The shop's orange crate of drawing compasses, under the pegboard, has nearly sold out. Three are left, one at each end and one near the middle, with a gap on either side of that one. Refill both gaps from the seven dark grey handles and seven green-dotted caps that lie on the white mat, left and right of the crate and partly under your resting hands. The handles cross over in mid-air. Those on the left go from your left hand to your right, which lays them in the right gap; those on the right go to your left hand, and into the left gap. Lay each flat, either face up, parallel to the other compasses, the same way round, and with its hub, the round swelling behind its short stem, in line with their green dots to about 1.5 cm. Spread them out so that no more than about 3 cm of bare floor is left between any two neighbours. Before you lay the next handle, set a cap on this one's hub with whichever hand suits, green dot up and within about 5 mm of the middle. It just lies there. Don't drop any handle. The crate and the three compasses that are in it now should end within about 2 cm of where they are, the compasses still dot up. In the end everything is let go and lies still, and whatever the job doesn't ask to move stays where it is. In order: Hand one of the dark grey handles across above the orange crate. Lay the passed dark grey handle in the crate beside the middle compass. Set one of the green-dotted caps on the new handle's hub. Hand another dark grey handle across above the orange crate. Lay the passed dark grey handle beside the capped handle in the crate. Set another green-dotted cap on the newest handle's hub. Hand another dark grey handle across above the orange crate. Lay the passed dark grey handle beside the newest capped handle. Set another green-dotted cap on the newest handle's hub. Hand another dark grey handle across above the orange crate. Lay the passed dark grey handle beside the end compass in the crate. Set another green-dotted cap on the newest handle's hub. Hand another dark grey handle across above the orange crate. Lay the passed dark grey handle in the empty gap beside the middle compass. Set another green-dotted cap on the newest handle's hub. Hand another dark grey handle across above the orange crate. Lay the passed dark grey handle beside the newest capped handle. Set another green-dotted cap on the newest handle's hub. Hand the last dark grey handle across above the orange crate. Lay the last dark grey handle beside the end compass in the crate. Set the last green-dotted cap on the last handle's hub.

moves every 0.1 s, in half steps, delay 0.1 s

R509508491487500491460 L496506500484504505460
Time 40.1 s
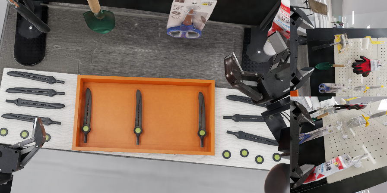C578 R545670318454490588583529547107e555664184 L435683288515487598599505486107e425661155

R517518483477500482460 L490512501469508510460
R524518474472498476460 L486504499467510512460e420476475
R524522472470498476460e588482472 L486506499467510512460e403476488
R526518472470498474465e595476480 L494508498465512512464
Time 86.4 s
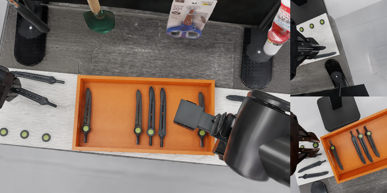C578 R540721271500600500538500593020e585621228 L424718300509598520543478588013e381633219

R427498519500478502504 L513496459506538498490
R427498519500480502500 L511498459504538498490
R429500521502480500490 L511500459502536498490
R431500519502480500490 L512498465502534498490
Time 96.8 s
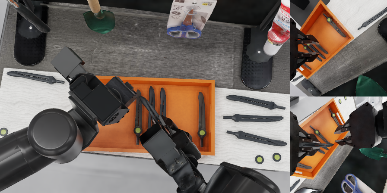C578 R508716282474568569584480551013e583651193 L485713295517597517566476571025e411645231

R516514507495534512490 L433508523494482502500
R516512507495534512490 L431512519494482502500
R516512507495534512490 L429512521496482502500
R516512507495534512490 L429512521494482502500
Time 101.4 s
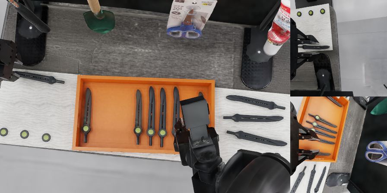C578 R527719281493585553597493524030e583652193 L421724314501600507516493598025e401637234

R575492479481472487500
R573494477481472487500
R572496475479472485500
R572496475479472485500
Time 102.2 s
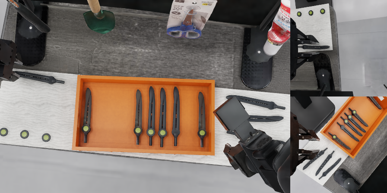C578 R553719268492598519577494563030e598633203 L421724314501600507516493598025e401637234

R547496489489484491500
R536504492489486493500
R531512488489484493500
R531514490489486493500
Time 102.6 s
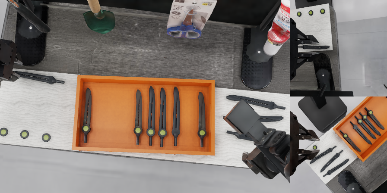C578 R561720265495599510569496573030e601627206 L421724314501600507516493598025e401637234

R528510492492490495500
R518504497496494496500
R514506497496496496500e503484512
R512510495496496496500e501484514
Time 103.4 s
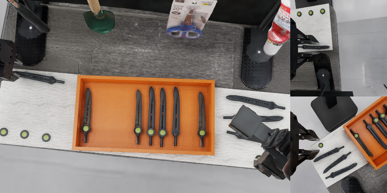C578 R567724262499600501561499579030e602623210 L421724314501600507516493598025e401637234

R506506498
hold
hold
hold
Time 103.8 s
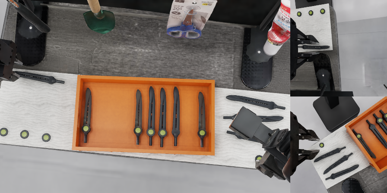C578 R568725262500600500560500580030e601623211 L421724314501600507516493598025e402637234

hold
R500518500 L500518498
R500536500 L502538498
R498544494 L502544496
R498542494 L500542496
R498536496 L498532498
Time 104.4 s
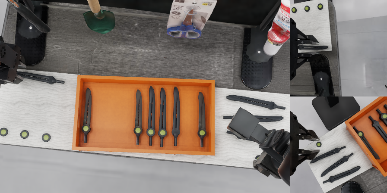C578 R568732263500600501560499580030e599625211 L422732315502600507517493598025e406638235

R500530496 L498526498
R498520496 L500518498
R500514496 L500512498
R500506496500500500482 L500506498500502500481
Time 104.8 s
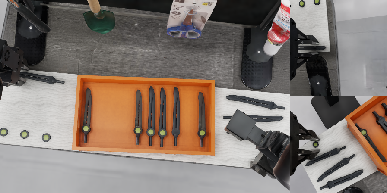C578 R568736263500600501560500580030e598627212 L422736314501600507516493598025e409639236

R500504496498500500482 L500502500500502500481
R500502498500500500487 L498500498500500500488
R502504496500500500493 L498502498500500500494
R502504496500500498493 L498502498500500500494
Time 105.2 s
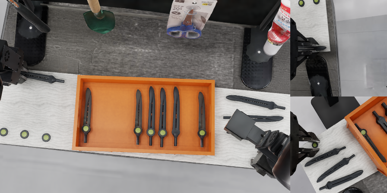C578 R568736263500600500560500580020e597627212 L422735315502600507517493598013e410639236

R502504496500500500493 L498502498500500502494
R502488496 L498494498
R502472496 L500486498
R500448500500498498490 L500472500504500500490
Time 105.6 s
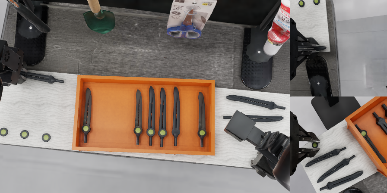C578 R567734261500600500560501580020e599626211 L422734314501600507517493598013e407639235

R500434506502494500490 L500462502508500499490
R481438515502492500504 L500452500510510497490
R467448518500490500500 L502446498514516497490
R439468524500488502490 L503446488516524497490
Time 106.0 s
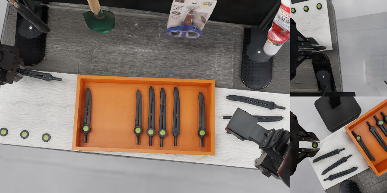C578 R564723263500600499556501583020e599623213 L422725315503599514522486597013e398638230

R432484527502488500490 L508452473514532497490
R427496523502488500504 L509468455512534497490e440496448
R427498523500488500500 L512480447512534497490e446496447
R429500523500488500490 L516496437508536497490
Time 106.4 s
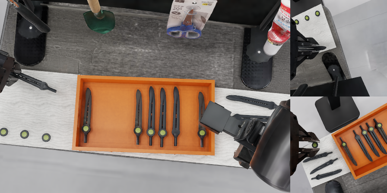C578 R551721268500600500549500587020e593624220 L424718307509597522543476587013e385635222

R428498525500488500490 L514498435504536500490
R429498523500488500504 L512498435502536498490
R429498525500488500500 L514498439500534498490
R429500523500488500490 L509500449498528500490
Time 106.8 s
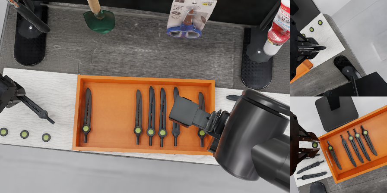C578 R537721272500600500542500591020e583625227 L427717295516596521563474573013e378632216

R433500523502488500490 L509500459498522498490
R455500513502492500504 L505500478498514498490
R465502510500494500500 L501500490
R469506510500494500490e469490520
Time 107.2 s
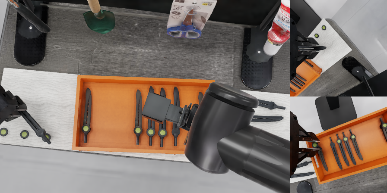C578 R528721275500600500536500593020e575626232 L428717289519597517571474566013e375630214

R465506512500494500490e469488520
R475502514500496500504
R485500509
R488504505500498500490
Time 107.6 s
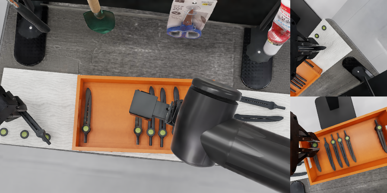C578 R522722277500600500533500594020e570625235 L428717289519597517571474566013e375630214

R488506505
R484506503500496500504
R486506503
R486506503500498500490
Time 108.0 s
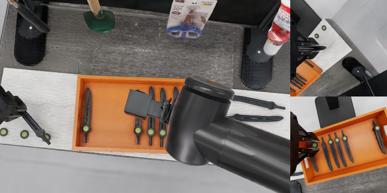C578 R520723278500600500532500595020e567625236 L428717289519597517571474566013e375630214

R486504503
R492504501500498500504
hold
R502502500500500500490
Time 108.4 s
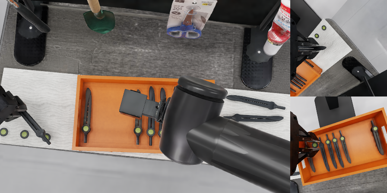C578 R518724278500600500531500595020e566625236 L428717289519597517571474566013e375630214

R500500500
R500500500500500500504
R500516500
R498532500500500500490
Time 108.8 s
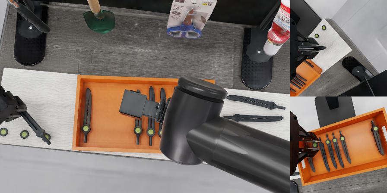C578 R518725279500600501531500595020e565626236 L428717289519597517571474566013e375630214

R498538496
R496534494498498500504
R498526496
R500518496500500498490
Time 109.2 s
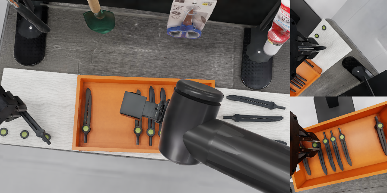C578 R518731279499600500530500595020e563628235 L428717289519597517571474566013e375630214

R500512498
R498508498500500500504
R498504498
R500502498500498500490
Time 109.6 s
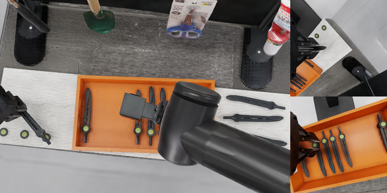C578 R517733279500600500531500595020e562629235 L428717289519597517571474566013e375630214

hold
R500502498500500500504
L514500501
R500500500500500500490 L528498500
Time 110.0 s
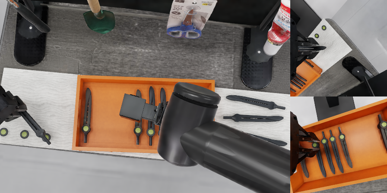C578 R517733279500600500530500595020e562629235 L428717290519597517570474566013e376631214

R500500500500500500514 L550498499
R500502500500500500512 L558500500
R500500500500500500509 L568500499
L568498499
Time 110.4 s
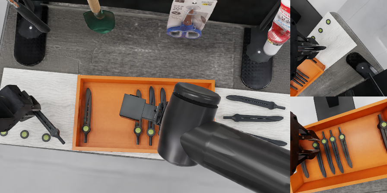C578 R517733279500600500530500595030e562629235 L439717290519597517570474566013e380634216

R500492500 L570498499
R500482500 L570498499
R500466502502502502500 L570500499
R500456504504504504500 L570498499e543534507
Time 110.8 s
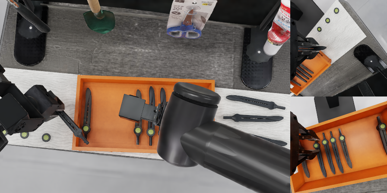C578 R517730278500600500530500595030e565629234 L453717290519597517570474566013e387639219

R498456504515510513500 L568498499e547532507
R496460504526514522500 L566502500
R497470490526518524500 L564502500
R497474484526518524500 L566502500
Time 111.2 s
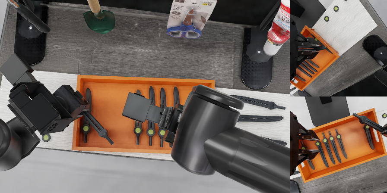C578 R516721280488598517539488591030e575630228 L466716290519597517571474566013e396644222

R491476479524518524500 L566500500
R491476479524518524500 L566500500
R486478477524516524500 L566500502
R488482477524516522500e537534421 L560502500
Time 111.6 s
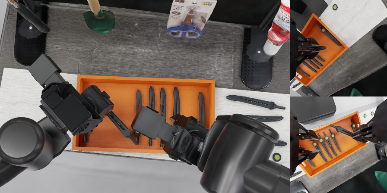C578 R512714278475589538552479583030e586636215 L480716290520596517571474566013e405647224

R495492478513510515500e522524444 L538502499
R495496478509508513500 L530502500
R493490488513510513500 L528502502
R495492486513510511500 L532500500
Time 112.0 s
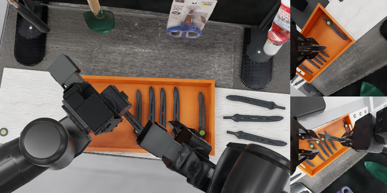C578 R511711276469581550561476576030e590640205 L488716289520596517571474566013e411649226

R495494488511506509500 L524500500
R497498492504504506500 L514502501
R500496494506504506500 L510502501
R496490496509506507500 L510502501
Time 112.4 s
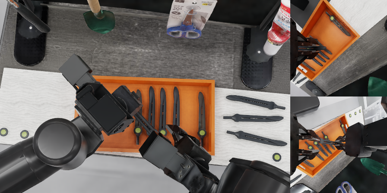C578 R509710275467576556565475572030e592642200 L492716290520596517571474566013e415649227

R495494490509506507500 L514502501
R495492490509506509500 L514502499
R495494490509506509500 L514502499
R500496494506506506500 L510502499
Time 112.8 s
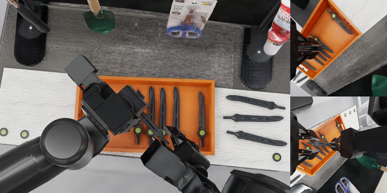C578 R508708274465569563569474567030e593643196 L495716289520596517571474566013e417649228

R500500494 Le501492510
Le497492508
L496500504
hold
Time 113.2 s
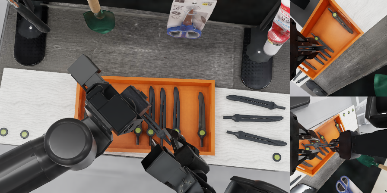C578 R508708273465569564571474566030e593643195 L495716290519597517571474566013e417649229

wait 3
R491512515
R480522529
R472526534
R472522530
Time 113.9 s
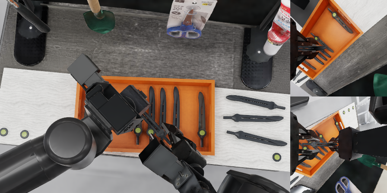C578 R506711277465568564571474566030e590645197 L495716290519597517571474566013e417648229

R478520526
R481516519
R487510513
R489508509
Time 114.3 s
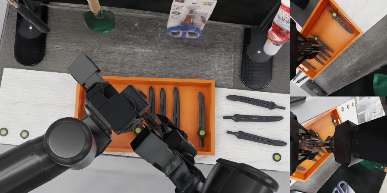C578 R503714282465568564571474566030e586647200 L495716290519597517571474566013e417648229

R492504505500500500476 Le497492508
R496502500500500500476 Le497492508
R498502500500500500484
R500502500500500498494
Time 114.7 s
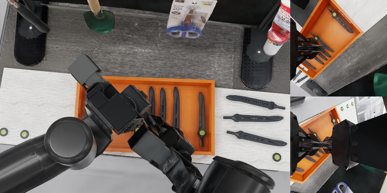C578 R502715282465568565571474566012e585647201 L495716290519597517571474566013e417648230

R500502500498500498494
R500502500498500500495
L500500498500500500519
L500500498500500500519
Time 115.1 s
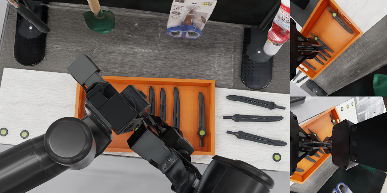C578 R502715282465568564571475566012e584647201 L495716290519597517571474566015e417648230

L502500500500500500515
L502500500500500500505
R512502493500506502490 L492492507
R521504489500510502490 L481484513
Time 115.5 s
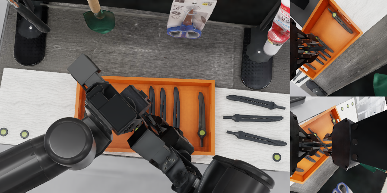C578 R503715282466568565572474564012e585648200 L495716290519597517571474566030e415647230

R529508490496520506490 L467478516508508503500
R532508500495530510490 L461480511515520507500
R532512504495534512490 L458488501517528511500e448476505
R530514504495534512490 L458492497519530511500
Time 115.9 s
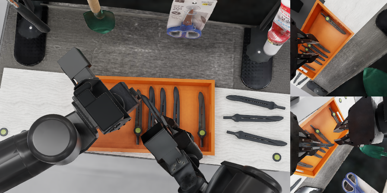C578 R510716282475568569584480550012e585650195 L487712292517596523579473555030e409644231

R528514504495532512490 L457494493521532511500
R528514506497532512490 L457496489519530513500
R531514508497534512490 L457496487519530513500
R528516506495534514490 L459496489519532511500
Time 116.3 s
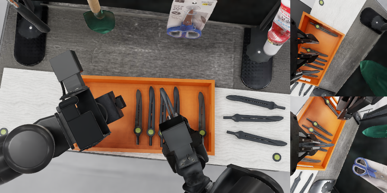C578 R517719284487568572595488528012e582653190 L479711290516593533591473532030e399640230

R514510503497520508490 L473500492511518507500
R512508501496516506490e481514481 L478498493510516505500
R514506505497520508490 L480496493513520507500
R516508503497522508490 L472498494511518509500
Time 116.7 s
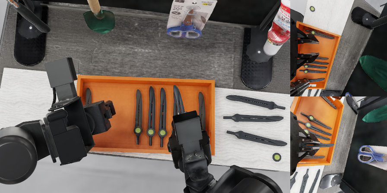C578 R522720286495569572599494513012e579655187 L473711289516591539596477516030e393636228

R506506500498512506490 L488498495506512504500
R504504502498508504490 L488498497506510502500
R506504504498510504490 L488498497506510504500
R508502503500512506490 L486500495506510506500
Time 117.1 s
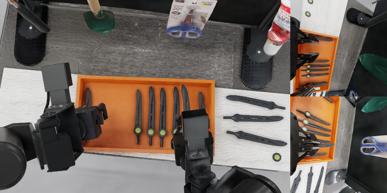C578 R524721286499570571600497505012e577657185 L470711288517589542597479507030e389634227

R506504502498512506490 L488498495506512504500
R508506501498510504490 L486498495506512504500
R504502504500508504490 L486498499506508504500
L494500498504504502500
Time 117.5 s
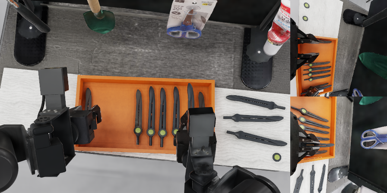C578 R526722287502570571600499498012e576658184 L468711287517588544598481499030e387633227

hold
hold
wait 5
R500516500 L488498495506512504500
R500534500 L473498492513524509500
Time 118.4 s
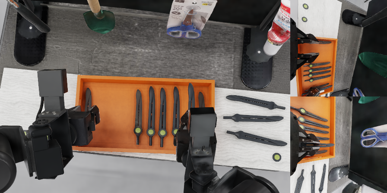C578 R526723287502570571600500497012e575658184 L467710287519587546598482494030e385631226

R498542498 L459498491517528513500
R496538496 L457496491519530511500
R496530498 L457496487519532511500
R498524500 L455496487519530513500
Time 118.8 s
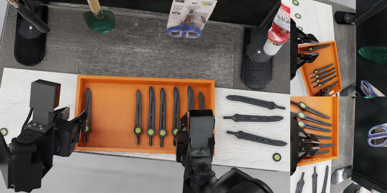C578 R526730287502570571600500497012e573659184 L459710285523582553595492471030e378626222

R498514500 L457496487519530513500
R498508500 L457498487519532513500
R496504500 L457498489519532513500
L457498489519530511500
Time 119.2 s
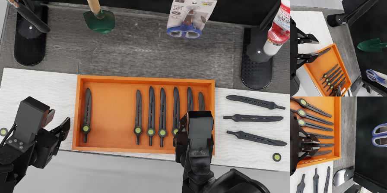C578 R526733287502571571600500497012e572659184 L451709282529576558586506449030e371621217

R498500500500500500514 L457496487519530511500
R498500500500500500509 L455498487519530513500
R498498502500500500507 L457500487517528513500
L459500487517526511500
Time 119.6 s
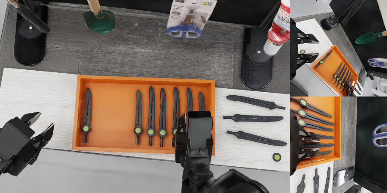C578 R526733287502570571600500497020e571659184 L442708280537570561571521433030e366616211

R500492500 L475500492508516505500
R500484498 L488504495
R502468500500500500511 L496500502
R504458500498500500511 L496500504
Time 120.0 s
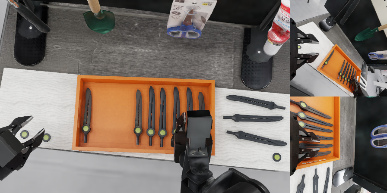C578 R525729287502571570600500497024e573659185 L440708279540569561566525429030e364614209

R510448499490498499507 L498500504
R518442497484496497500 L498500504
R540446499484496497500
R555460490482496499500
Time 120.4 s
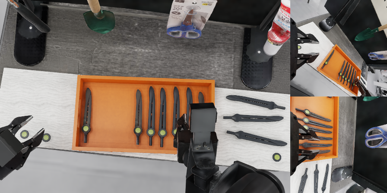C578 R527720284500579562600500499030e578656186 L440708279540569561566525429030e364614209

R569480483480496497500
R571490483480496497500
R573494481480496495500e530480504
R573496481480496495500e526480506
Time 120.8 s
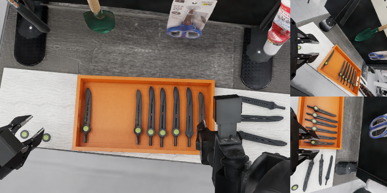C578 R540718279499588548600499504030e585652188 L439708279539569561566525429030e365614209

R569498481480498497500
R571498481480496497500
R573496481480496497500
R573496481480498497500
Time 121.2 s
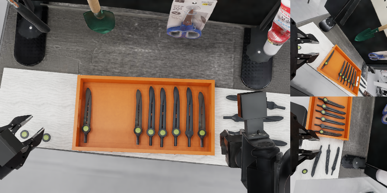C578 R552719274498594534600499507030e590647191 L439708279539569561566526429030e365614209

R571496481480498497500
R571496481478496495500
R571498481478496495500
R565500484482496497500
